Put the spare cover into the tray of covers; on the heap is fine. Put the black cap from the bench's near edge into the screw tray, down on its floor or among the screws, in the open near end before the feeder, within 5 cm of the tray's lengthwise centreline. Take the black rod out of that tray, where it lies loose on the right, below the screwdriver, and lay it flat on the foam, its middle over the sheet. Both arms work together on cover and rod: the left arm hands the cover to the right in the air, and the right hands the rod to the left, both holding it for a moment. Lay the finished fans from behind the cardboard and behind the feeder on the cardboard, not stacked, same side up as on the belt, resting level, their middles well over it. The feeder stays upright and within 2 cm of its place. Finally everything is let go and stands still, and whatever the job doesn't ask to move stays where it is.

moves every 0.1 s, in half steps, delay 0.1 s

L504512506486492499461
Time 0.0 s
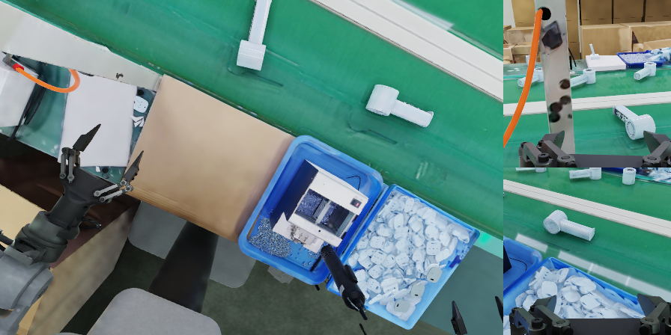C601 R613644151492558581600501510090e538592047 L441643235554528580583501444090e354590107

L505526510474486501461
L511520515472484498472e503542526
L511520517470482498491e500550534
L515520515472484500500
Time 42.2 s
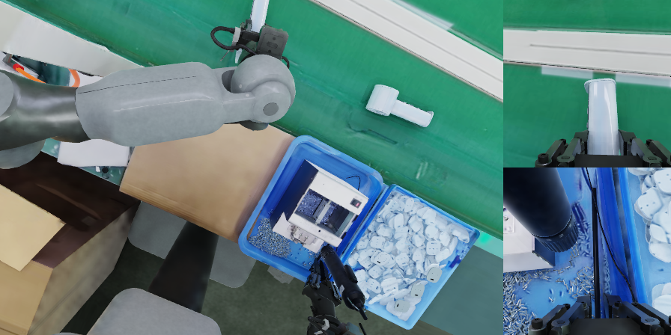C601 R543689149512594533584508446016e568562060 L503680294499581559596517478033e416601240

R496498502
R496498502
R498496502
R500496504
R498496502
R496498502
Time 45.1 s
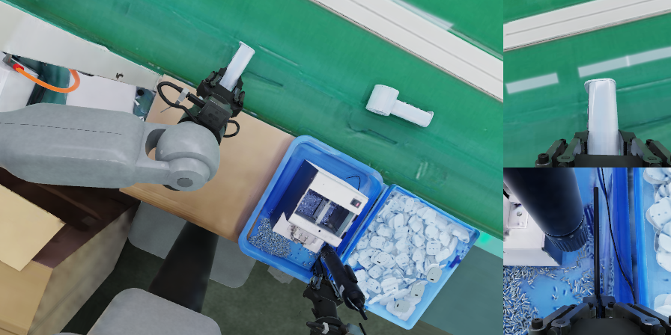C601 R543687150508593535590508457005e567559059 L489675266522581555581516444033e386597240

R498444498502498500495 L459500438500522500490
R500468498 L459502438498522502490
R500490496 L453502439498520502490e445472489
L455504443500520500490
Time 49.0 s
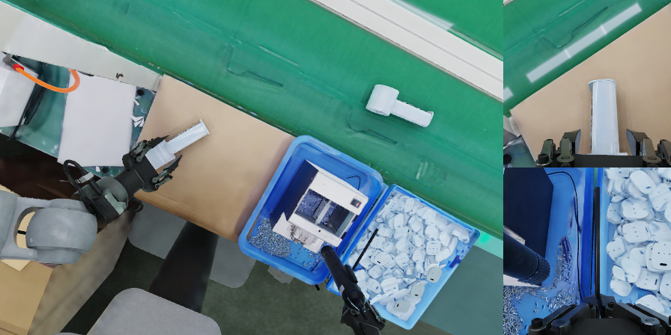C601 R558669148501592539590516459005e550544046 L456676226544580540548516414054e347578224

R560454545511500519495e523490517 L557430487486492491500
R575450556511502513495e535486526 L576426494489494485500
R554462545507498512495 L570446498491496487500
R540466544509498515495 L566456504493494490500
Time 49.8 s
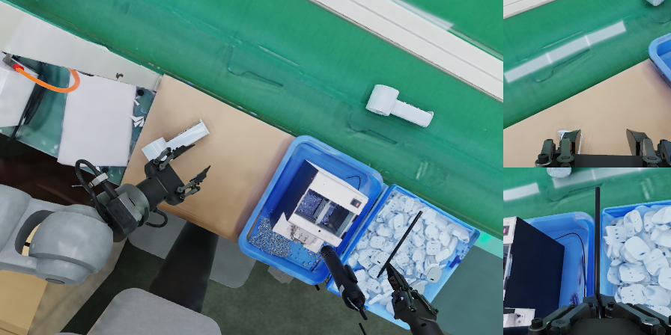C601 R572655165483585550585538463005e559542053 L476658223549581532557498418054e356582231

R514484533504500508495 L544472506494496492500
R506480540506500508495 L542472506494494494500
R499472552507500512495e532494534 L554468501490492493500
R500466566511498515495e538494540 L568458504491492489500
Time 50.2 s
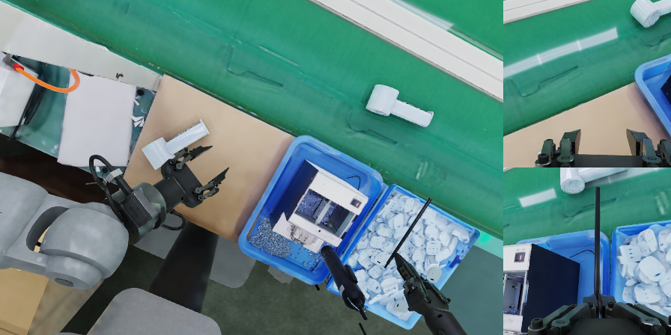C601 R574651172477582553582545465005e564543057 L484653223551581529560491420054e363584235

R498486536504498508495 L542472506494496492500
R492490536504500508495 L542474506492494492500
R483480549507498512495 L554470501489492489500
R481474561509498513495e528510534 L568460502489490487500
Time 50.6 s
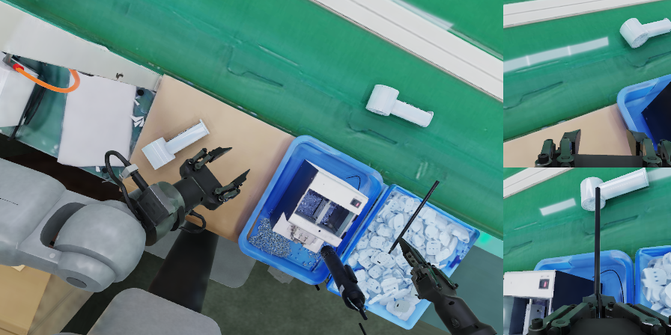C601 R572645184470576557577555468005e570543063 L496646222556579525563480425054e371586239

R490480542506500508495e521498525 L542476504492494494500
R476488533504498508495 L544476504490494491500
R466486540505500510495 L556470499485490487500e536524504
R457480552507498512495 L568464500483488485500e546530503
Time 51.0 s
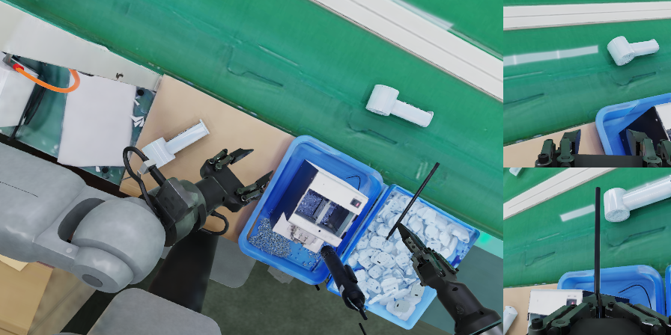C601 R568641193464571561573562471005e574544068 L506640222560577522565469431054e379588241

R472486533504498508495 L540482500490492491500
R464490528504498506495 L538482502490492491500
R450488533506500506495 L550478497485490489500
R434486538506498508495 L560472497483488487500
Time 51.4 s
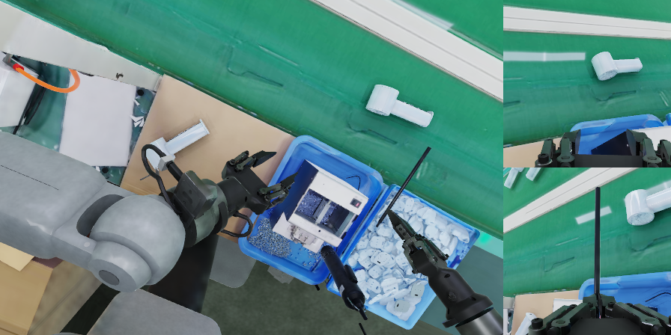C601 R561638201460566563569567473005e576547071 L516635222565574520567458439054e385592242

R432488534506498508495 L560474497481488485500
R432488532506498508495 L560474497481488485500
R430490528504498508495 L556478499483488487500
R459494518502498506495 L564482498483490487500e545538486
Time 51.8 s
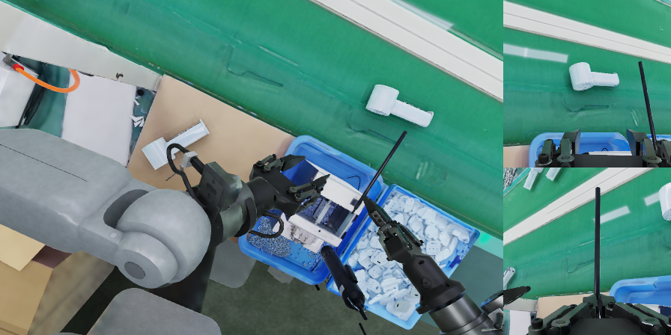C601 R548636208457562566565572476005e578550074 L529629221571569516566443451054e393597242

R484498505 L570490500483490487500e549544481
L560496501487490489500
L550512505492494494500
L544522504494498498500
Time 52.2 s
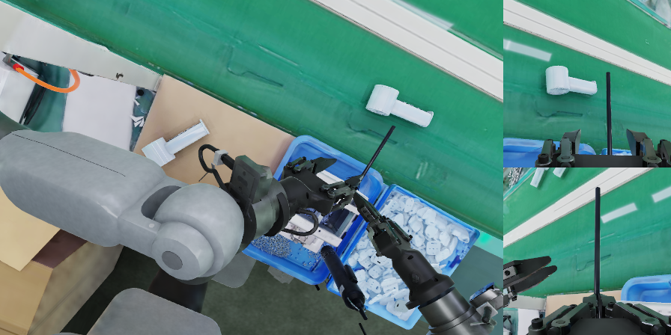C601 R544636209455560566564573477005e579551075 L541627221575564514564433462054e402603239

L536528506
L522516503
Re502490504 L518516501
Re502490504 L520516501
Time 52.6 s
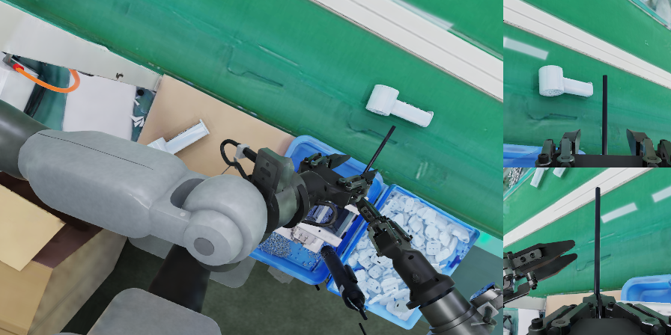C601 R544635209455560566564573477005e579551076 L548630222576564514564432464054e407605238

R500504496 L518518501
R502502498 L514514501e509514490
R502500500 L512512499e507514490
L510510499
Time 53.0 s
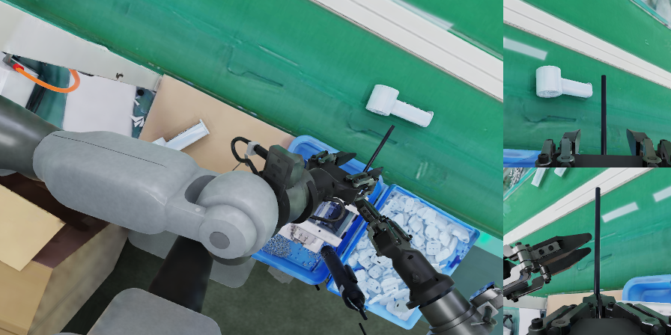C601 R544635209454560565564573477005e580550076 L551633223576564514564432463054e409606237

L510510501
L512510501
L508510498
L504506498
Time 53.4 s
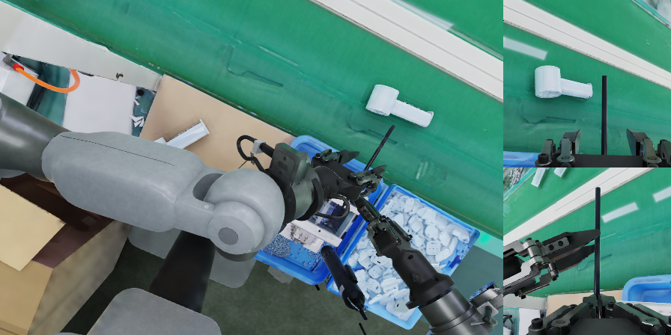C601 R544635209454560565564573477005e580550076 L552634223576564514564432464054e411607236

L502504496
L502502496
L502502496
hold
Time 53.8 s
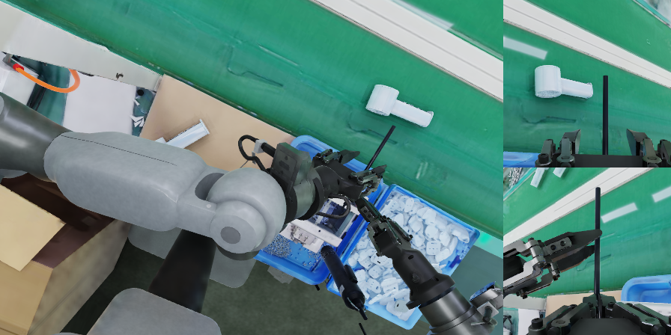C601 R544636209455560566564573477005e580550076 L553635223576564514564432464054e411607236

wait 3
L504500500500500498492
L506502500500498498492
L504504500500498500484
L502502500500500500484
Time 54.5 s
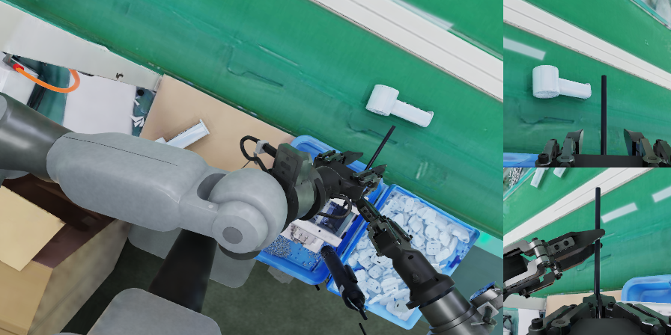C601 R544635209455560566564573477005e580550076 L554635223576563514563432464048e412608236

L500500502500500500484
L500500502500500500484
L498500502500500500484
L498500502500500500484
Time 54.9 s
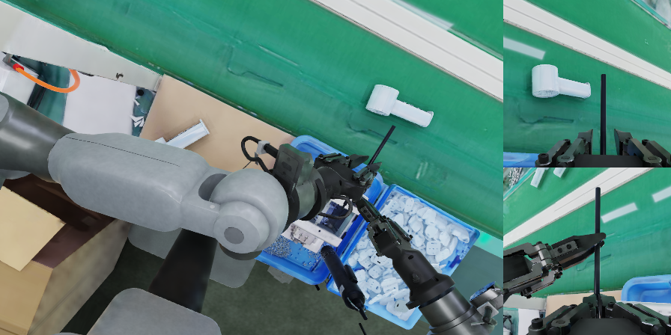C601 R544635209455560566564573477005e580550076 L554635223576563514563432464023e412608236

L498500502500500500487
L498500502500500500490
L500498502500500500493
L500498500500500500495
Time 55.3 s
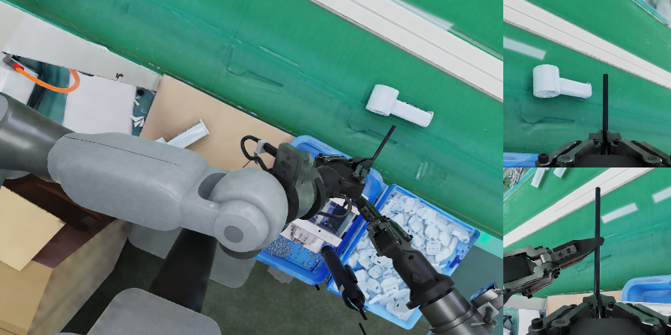C601 R544635209455560566564573477005e580550076 L554636223576563514563432464005e412608236

hold
R500500498500500500540
R500500498500500500540
R500500500500500500540
R500500500502500500532
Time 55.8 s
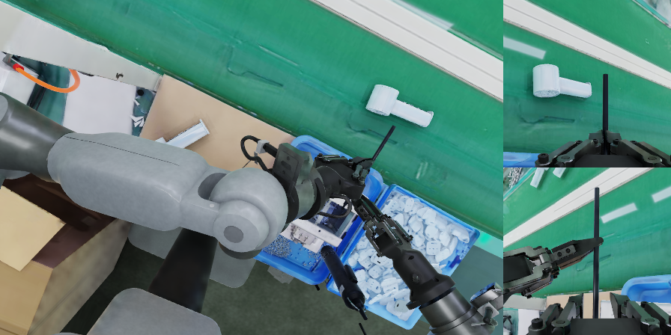C601 R544635209455560566564573477037e580550076 L554636223576563514563432464005e412608236

R500500500502500500520
R498500500500500500510
R500500500
hold
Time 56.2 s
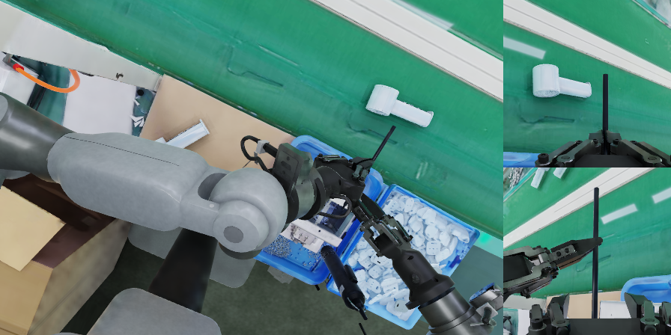C601 R544636209455560566564573477063e580550076 L554636223576563514563432464005e412608236

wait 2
R510494493502496496500 L472508498504500506496
R525490483502492494500 L442518497505502512496
R537488480502494492500 L430520494507502514496
R531490490502498494500 L454514495505502510496
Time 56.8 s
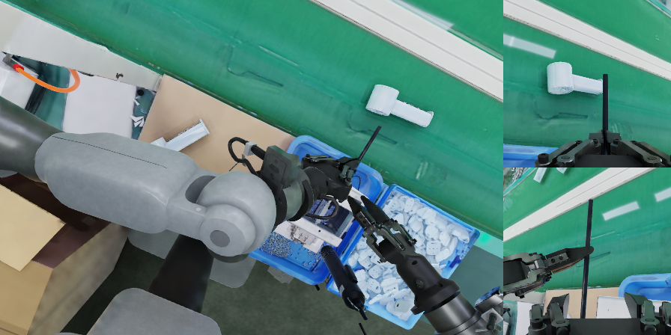C601 R546635207454561565567572481063e579549075 L546638223572568515567437462005e408607237

R520510505504492492500 L454512493506502508496
R517528521507486486500 L438520497505502512496e464502496
R514536529507486486500 L428522494507502514496e460502494
R505524520504490492500 L454514493503502510496
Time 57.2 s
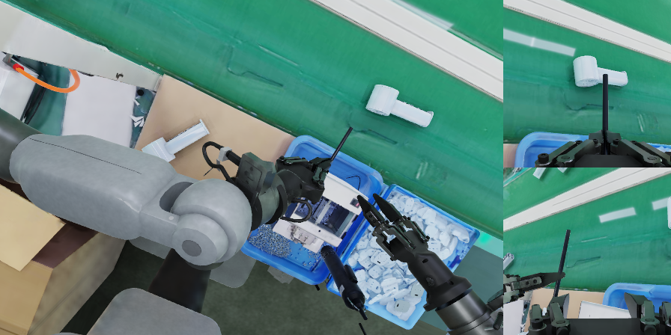C601 R551638208454562564574567488063e580550076 L535641223566573518572444458005e401606237

R507528520502490492500 L454514491503502510496
R511534525505486488500 L438520495507502512496
R510538529507484488500 L428522494507502514496
R505526522504490492500 L452516493503502510496
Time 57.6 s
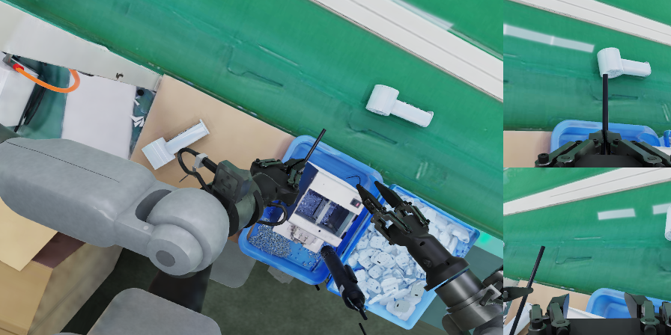C601 R554644212454564561580560497063e583555082 L523644222560577520576453456005e395604237

R507526520504490492500 L454516493503502510496
R511532523507486488500 L438522495505502512496
R513536527507486486500 L428524492507504514496
R505524518504492492500 L452516493505502510496e475478509
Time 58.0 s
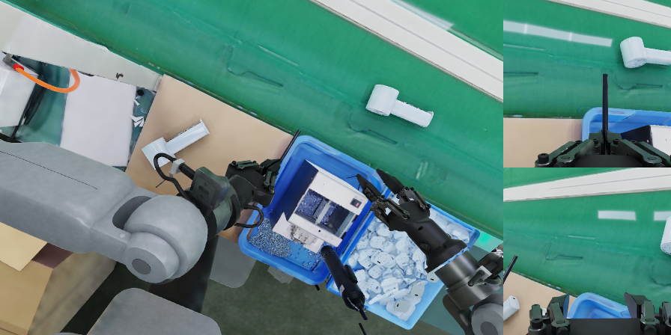C601 R556650216454565560584553507063e585560087 L512648221554581523579461453005e388602237

R505520518504490492500 L452516493503502510496e475474509
R513526519505486488500 L438518499505502512496
R515528525507486486500 L428524498507502514496
R509516521504490492500 L454514495506502508496
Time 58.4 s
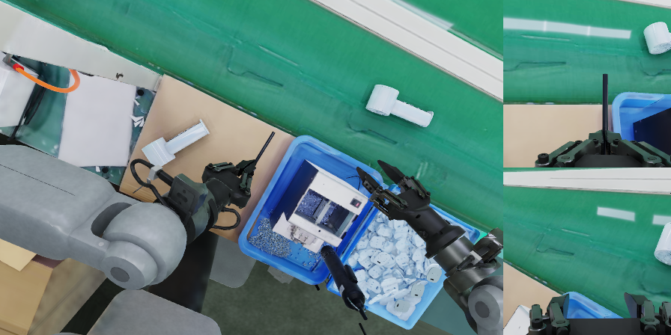C601 R558655219454567558587546516063e586564091 L500651221547585525582470451005e382598238

R509514517504490492500 L452516495504502508496
R515516519507486486500 L438520499503502510496e460470500
R517520521507484486500 L426526498503502512496e454466497
R509512517504490492500 L452514499504502508496
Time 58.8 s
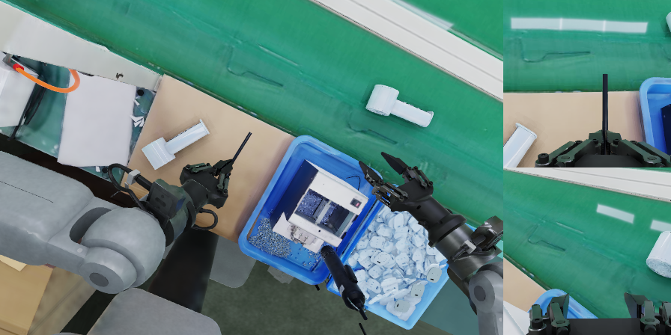C601 R561659222455569556589538526063e587568095 L488655221541587528583477449005e375594237

R511510517504492492500 L452514499504502508496
R515512517507486488500 L440518505506502508496
R519514519507484486500 L428524504503502510496
R511508517505492490500 L452518497502502506496
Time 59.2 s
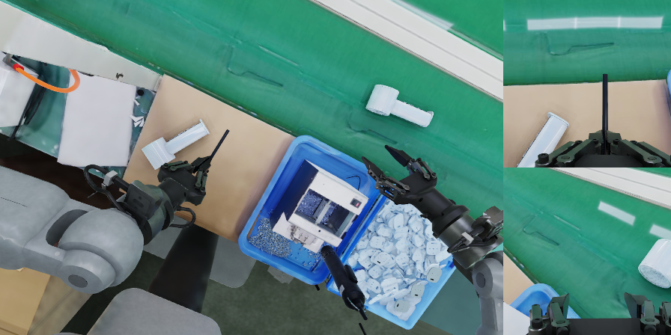C601 R564662224455570555589529535063e588570099 L477658222536588530583484447005e366590235

R511506517505492490500 L452516501502500506496
R515510515507486486500 L438520503502500508496e453470479
R519512517507484486500 L428522506502500508496
R511508513504490492500 L454514501
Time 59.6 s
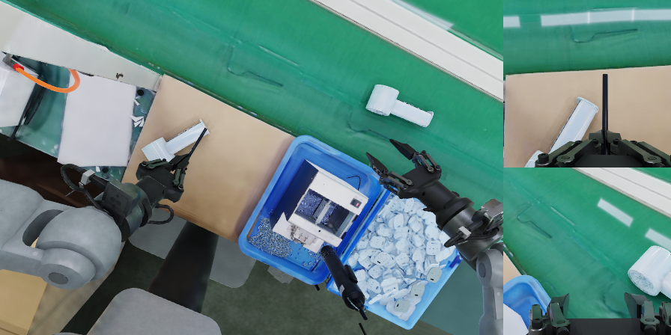C601 R567664227457572554588521542063e588571102 L467661223533589532584488447005e358586231

R511506515504490492500 L452516505502502504496
R515508515507486488500e505498520 L440520507502502506496
R521508517507486486500e505496522 L425524510502500508496
R515504511505490490500 L454516503
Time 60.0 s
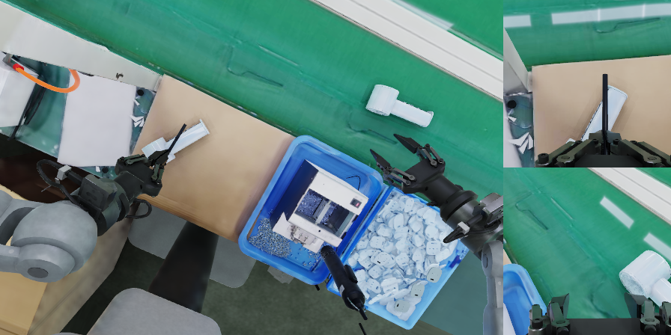C601 R570667229457574553584512552063e589572105 L454665226530589534584493446005e348578224

R513500513505490490500 L450516505
R517504513505486486500 L439518511500500504496
R519504515507486486500 L425524516502500506496
R513502513504492492500 L451518509
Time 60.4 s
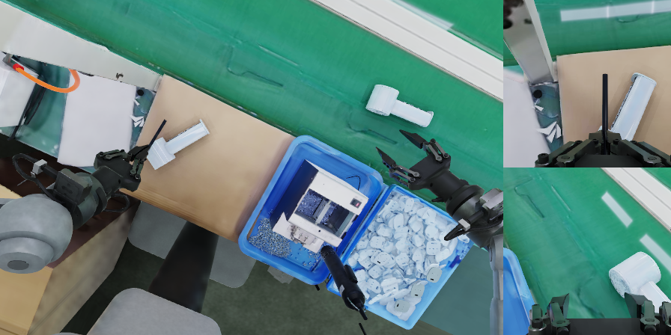C601 R574668231459576551580502560063e589572108 L444668228528590534583495445005e339571217

R513504511505490490500 L445520509
R517504513507486486500 L439520513500500504496
R519504513507486486500 L423526518500498506496
R513502511504490492500 L449518511
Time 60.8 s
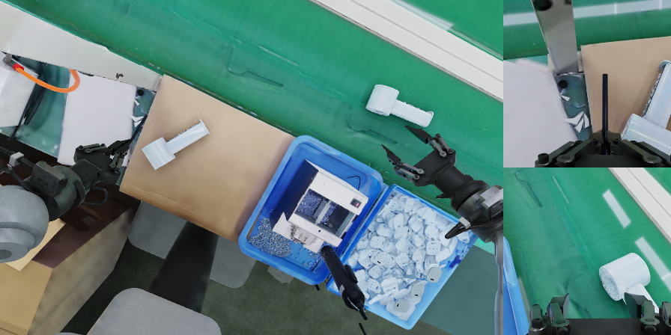C601 R577669232461577551574493567063e589573110 L433671231527590535583496445005e333563209

R513502511505490490500 L445518511
R519504511507486486500 L439520515500500504496
R521504513507484486500 L423526520502498506496
R514502509504490492500 L451518509
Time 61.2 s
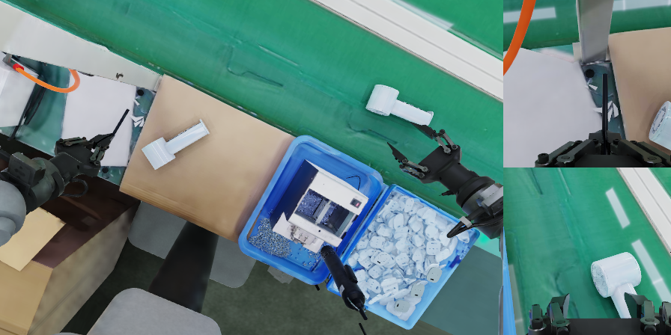C601 R581670234463578550567484573063e589573112 L422674234526590535583498445005e329556203

R515502513505488488500 L453526509
R523504513507484482500 L453530513
R519502515507486486500 L449530515500498504496
R521504513507486486500 L463530510
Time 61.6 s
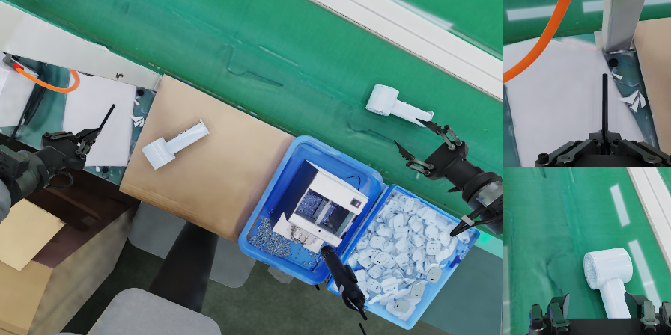C601 R584671235466580550557475578063e589574115 L413679237525590536584498445005e328552200

R521504513507484486500 L476530507
R521502515507486486500 L480530505
R513500511504492492500 L488520503
R509500511504494494500 L490516501
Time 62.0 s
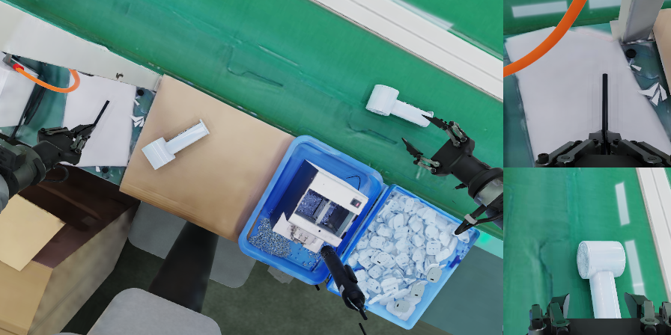C601 R588672237468580550546467582063e589574117 L408683239524590536584499446005e328553200

R512502509504494492500 L492516502
R510502509502494492500 L490518501
R510500509502492494500 L492516500
R509498511504492494500 L492514500
